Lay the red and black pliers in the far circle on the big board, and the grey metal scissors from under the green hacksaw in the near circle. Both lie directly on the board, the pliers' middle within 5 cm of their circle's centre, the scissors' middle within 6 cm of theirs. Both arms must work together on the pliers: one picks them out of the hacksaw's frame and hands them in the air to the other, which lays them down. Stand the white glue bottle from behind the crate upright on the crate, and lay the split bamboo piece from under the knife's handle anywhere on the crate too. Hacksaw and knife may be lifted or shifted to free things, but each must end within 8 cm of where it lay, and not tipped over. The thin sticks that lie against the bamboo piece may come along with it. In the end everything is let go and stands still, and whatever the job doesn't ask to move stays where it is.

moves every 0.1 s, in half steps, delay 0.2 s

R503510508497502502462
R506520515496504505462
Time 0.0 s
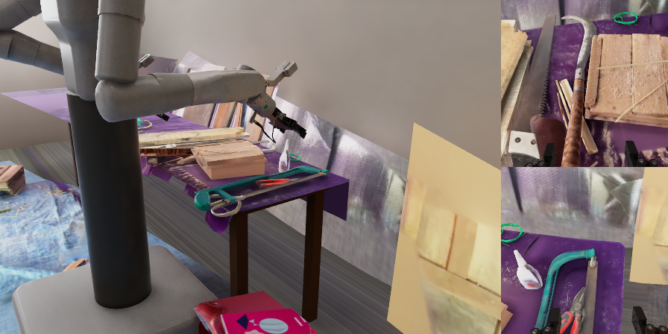C519 R532580560557560556569502428071e433538476 L426581623572558537545501411070e311509574

R515544538493510510474
R524564554487516517492
R528580579485520521500
R537588592482524523500e577496627
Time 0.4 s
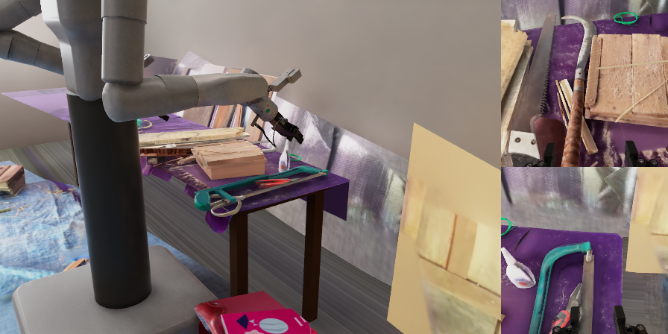C519 R535588563556567549565501424034e436539483 L426581623572558537545501411070e311509574

R531580591485520523500e585484617
R534564577486516518500
R524540554491512511500
R513524542497506510500
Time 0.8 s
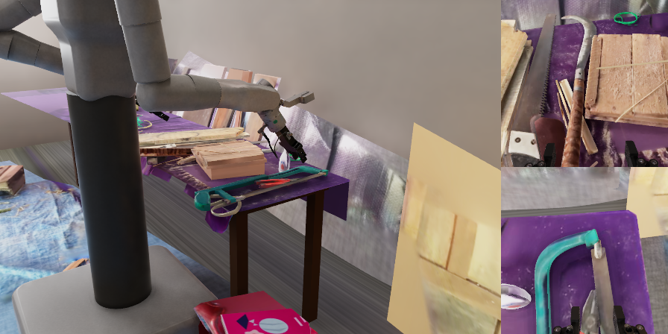C519 R541606577551581530551500414033e448538505 L426581623572558537545501411070e311509574

R510508520e531488512
R504500509e518496497
R506496498
R503498498
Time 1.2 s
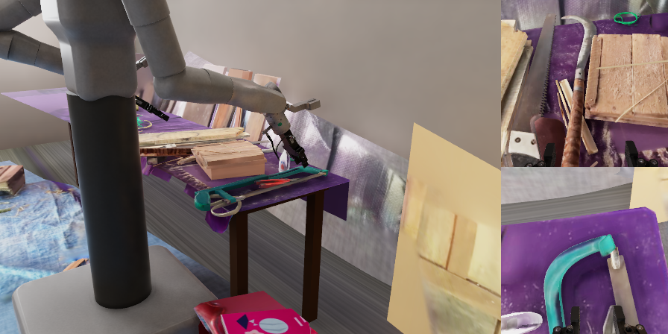C519 R542611584547584526547501412033e455534515 L426581623572558537545501411070e311509574

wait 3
R505510504
R508520511
R509530516
R510534517
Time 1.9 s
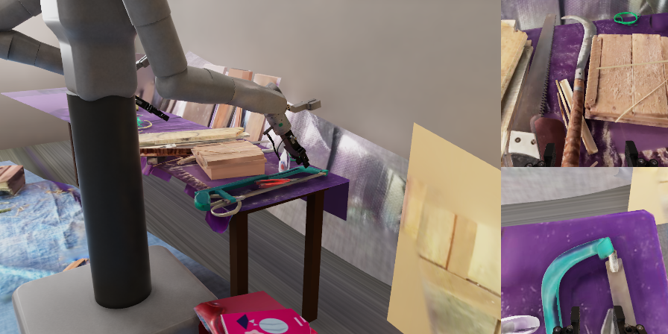C519 R543612584548584526547500412033e457534515 L426581623572558537545501411070e311509574

R503536515e536484509
R500532510e532486504
R510524490
R511518487
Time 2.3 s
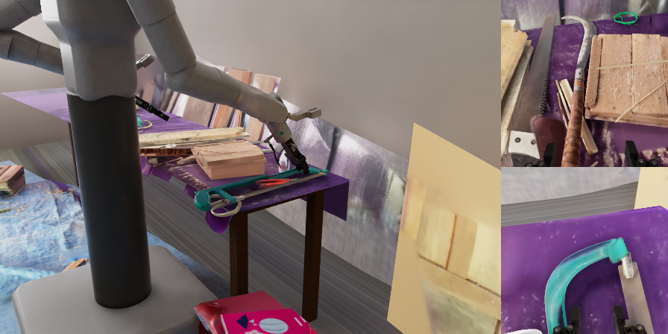C519 R544619587547584526547501412033e463531518 L426581623572558537545501411070e311509574

R511510487
R513506483
R508504477
R501504474
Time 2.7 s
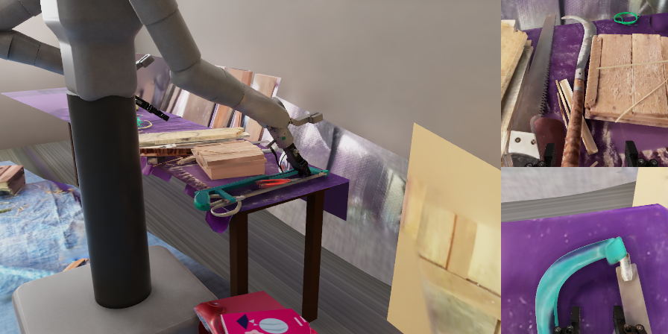C519 R546622585548584526548500412033e465530517 L426581623572558537545501411070e311509574

R488504477e496514464
R478506479e491516460
R476506478
R475506479
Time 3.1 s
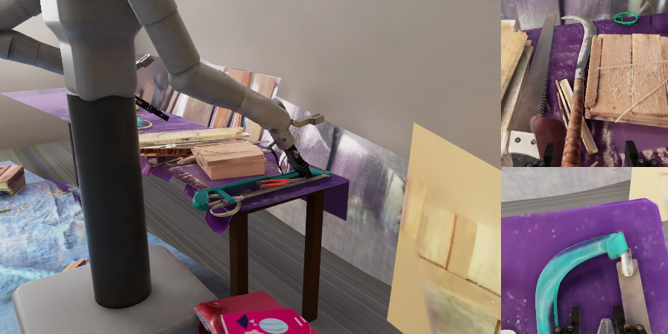C519 R545623581548584526547501412033e465532513 L426581623572558537545501411070e311509574

R473506480
R474504482
R477504482
R480504482e495508469
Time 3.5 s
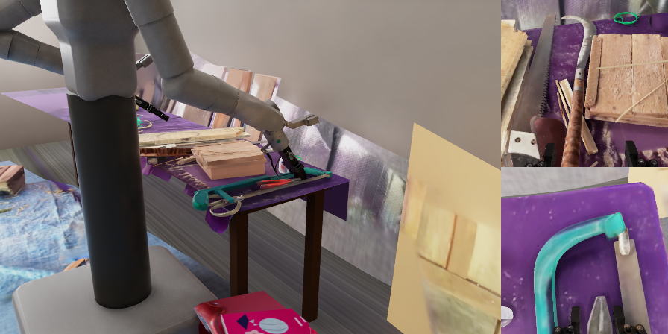C519 R541623578548584526548500412033e461535507 L426581623572558537545501411070e311509574

R489504488500502500468e502504476
R498502494498500497468
R500500500499500498476
R500500500500500500476
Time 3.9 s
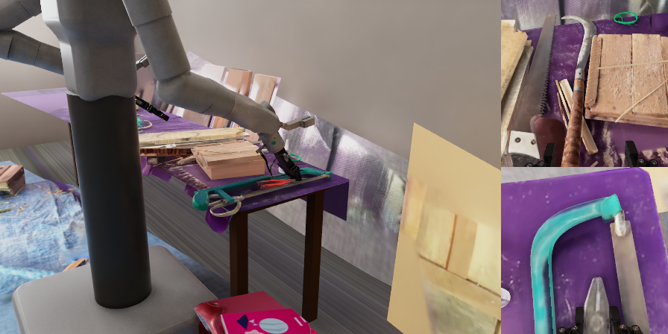C519 R538623576548584525547500412025e460536503 L426581623572558537545501411070e311509574

R500500500500500500476
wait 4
R500488500 L504500499494500499500
R500474500 L512498499489500498500
R500452500506500501490 L526494498478502494500
R499436498508500504490 L538490497466504490500
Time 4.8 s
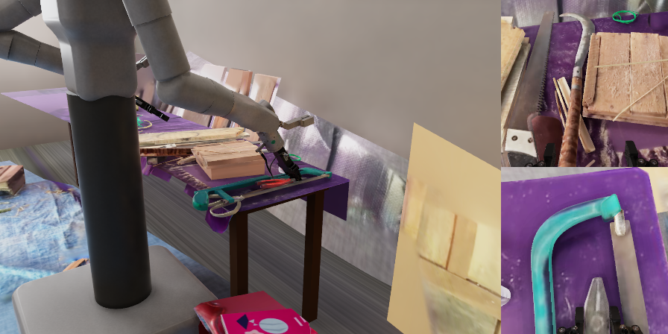C519 R538622575548584525547499412025e459536502 L427581623572559535545498411070e311510574

R493414493516502508490 L550488501457504489500
R486398495521504512490 L557484503452504488500
R473408507528504514490e479506458 L561486505448504486500
R459422525534504520490e479504468 L562486507449504485500
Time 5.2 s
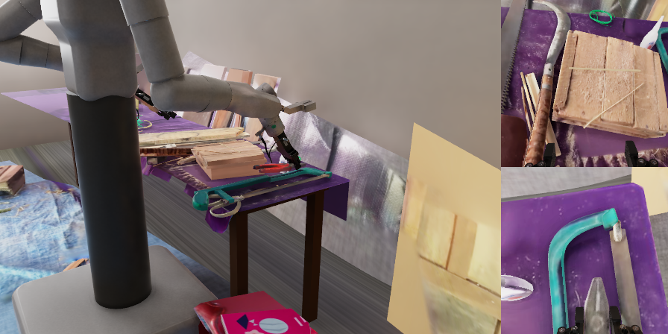C519 R536608575543585531547508412025e456538496 L435580620577562515542469414070e315517578

R454446531540504525490 L561488505449504488500
R454458538546506529490 L560488504449504488500
R442468547548506532490 L562488504448502486500
R437470556551504532490e477504485 L562490504445502486500
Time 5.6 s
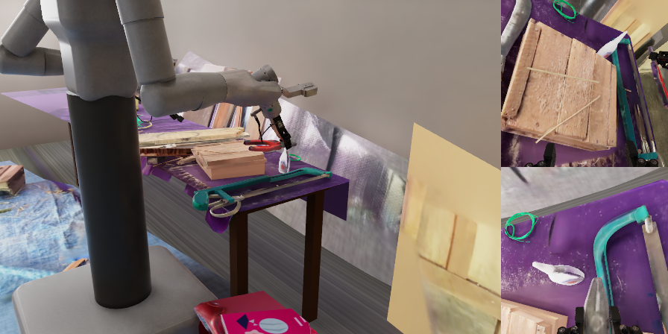C519 R527594581531580552541538417025e451539491 L446578618582555488534434433070e326528585

R436472559551504532490e480502482 L562488504445504486500e564532557
R439476552545504532490 L561490503446504487500e559524564
R436476554546506533490 L558496498446506490500
R433472561549506534490 L559494497445506488500
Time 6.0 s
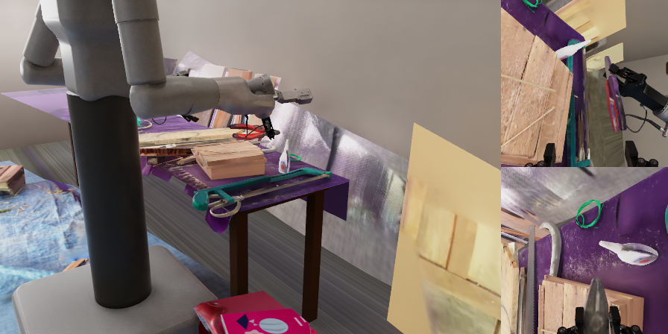C519 R515587593516561577526573437025e446539489 L459575617587537466524410465070e340536594

R432474559549506534490e483502500 L555492497453504490500e560510548
R433474558549506534490e490500500 L548494498460502492500e546502550
R441482548540502528490 L529502499475504496500
R451484541533502525490 L519502499483504497500
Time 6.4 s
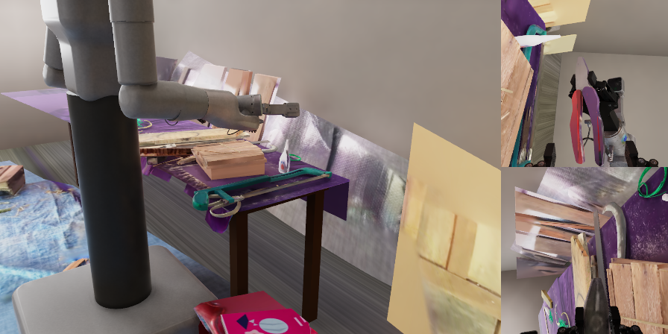C519 R502580605509533594503594467025e441540490 L469573616588514454516401500070e352540602

R465484533526502518490 L508500501492500499500
R478488524518502511490e513500501 L504500499e490488530
R492492513508502504490e517500493 Le485486531
L495506496
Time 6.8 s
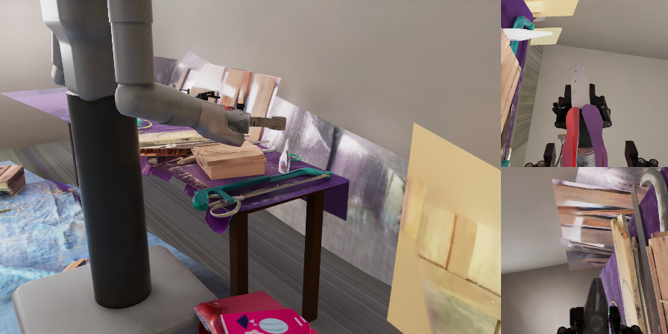C519 R493577612506513599488599488025e439540492 L473573616588507452514401511070e356540607

R506496501
R504492502
R504494502
R501494502
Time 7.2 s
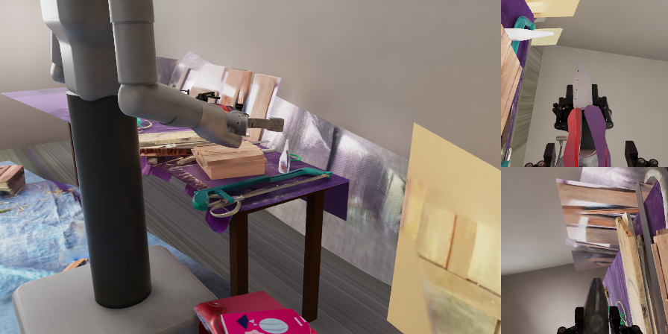C519 R492577613506512599487599489025e441540491 L473573616587508452514402510070e354538610

R501494502
R501494502
R501494502
R501496502
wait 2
R501496502
R501496502
L511502495
L523502488
L543506474e525500514
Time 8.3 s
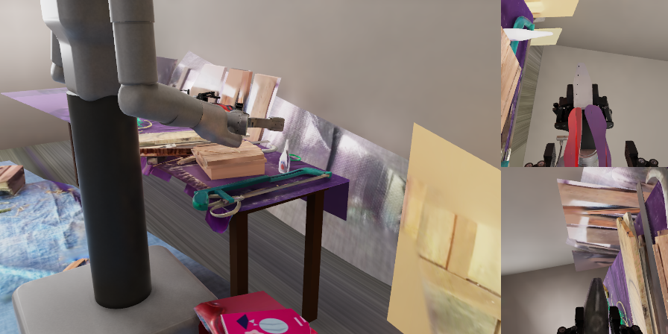C519 R492577613506511599488599489025e441540491 L473573616587507452514401510070e355538610

L557508466e533502515
L544512468
L534506478
L517506490500502500460
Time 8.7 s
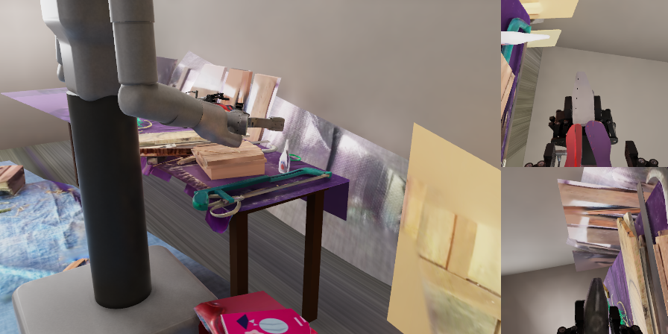C519 R492577613507511599487599490025e441540491 L481574611587507452514401510070e359539612

L506504495500502500460e504498509
L500504500501500502460
L499502498500500500460
L499502498500500500460
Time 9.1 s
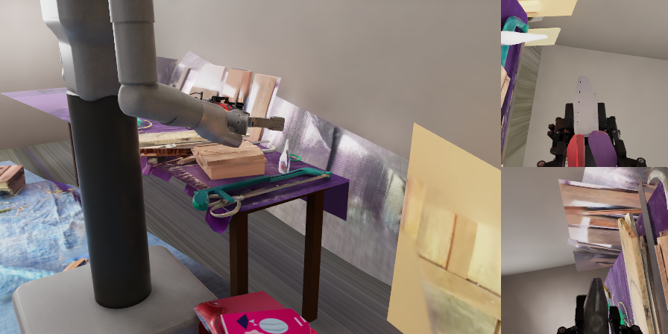C519 R492576613507511599487599490025e441540491 L485574609587507451514401510050e362539612

L499502498500500500460
hold
hold
hold
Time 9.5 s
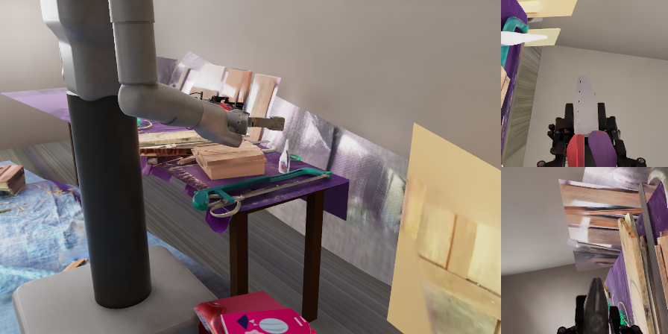C519 R492576613507511599488599490025e441540491 L485574609587507451513401510050e362539612

hold
R500502500500500500518
R500502500500500500518
R500500500500500500516
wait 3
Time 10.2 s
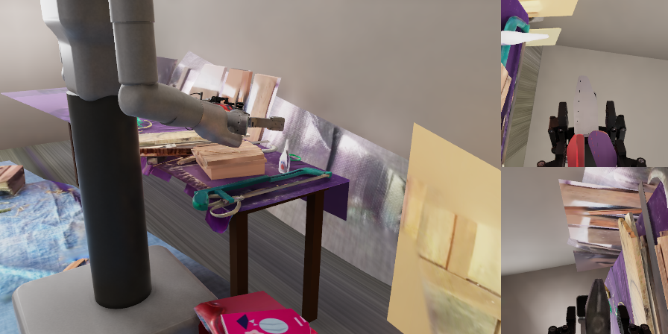C519 R492576613507511599488599490042e441540491 L485575609587507451514401509050e361539612

hold
R499500486 L490498507
R498498474 L481498511
R502508452490498497500 L460502534505498506490
R503516439483494493500e510494439 L446506552508498511490e450472536
R507528435468490486500e521490438 L438518582521494522490e442460550
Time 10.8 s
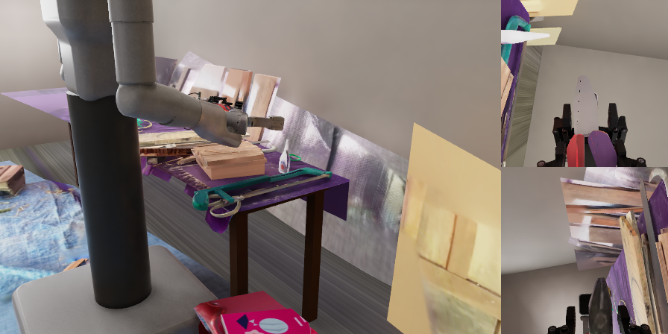C519 R491576610506512599488599489042e440540488 L482575611587508451515402509050e359538614

R507544438452484478500 L437534600532492534490
R509540444451482476500 L437532607533492535490
R510538446451482476500 L438530612533490535490
R513538446451482476500 L437530615534490537490
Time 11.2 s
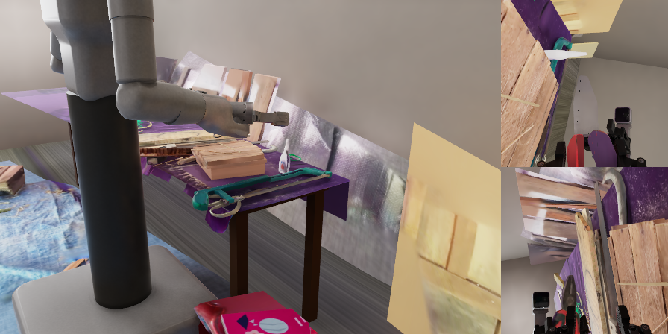C519 R492583598500537593500593463042e443538479 L470580627585532458533406495050e349531621

R512536449451482476500 L438530612534490537490
R514538448450482475500 L439528613534490537490
R512536452451480476500 L438528612534492537490e491464536
R514536451451480476500 L440526615533492535490
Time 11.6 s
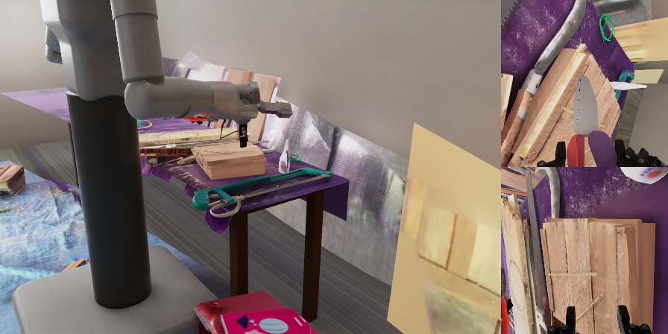C519 R494593587498569572520571433042e448537477 L457588650574562475558422478050e344524628

R515534452451482476500 L440528615534490537490
R513534453451482476500 L437532615534490537490
R508536457452482478500 L439530613534492537490
R507532463457484482500 L439530613534490537490
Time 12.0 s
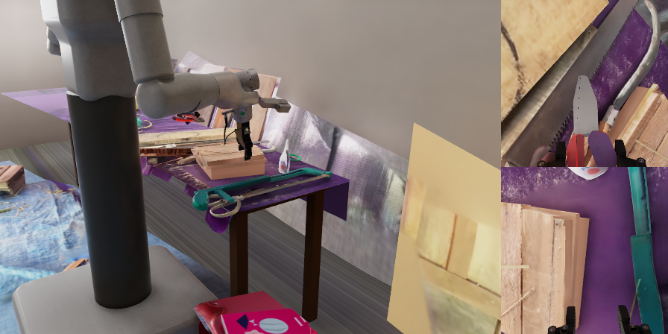C519 R496601575504591541540536416042e453537480 L443595673555584497578448466050e344518634

R505528469464486484500e532494524 L442526611533490535490
R505518479475490489500e533492511 L451524595527490530490
R510512483484494492500 L460520581523492525490
R510506490492498496500 L473514554516496518490
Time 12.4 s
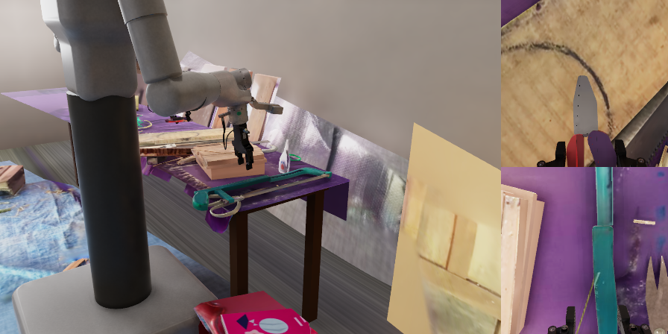C519 R496608567512598514552506415042e457537486 L430601695531593521590479462050e349517637

R504504495 L485508533510496510490
Re515494494 L493502517505498504490
Re515494494 L497500507
R508500494 L498498504e505506496
